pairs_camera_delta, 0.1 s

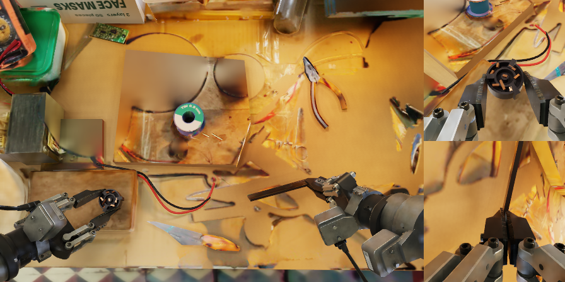R 162 69 806, -42 -20 89, -41 -83 -38, 5. L -169 99 788, 65 -32 69, 64 72 -26, 34. Camera 845, -6 -28 -96

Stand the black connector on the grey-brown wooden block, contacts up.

R: position x=-2 y=+4 z=+10 rotation rx=+0.0 ry=-0.2 rz=-0.1 grip=-5 | L: position x=-14 y=+7 z=+14 rotation rx=-0.3 ry=-0.9 rz=-1.0 grip=-34
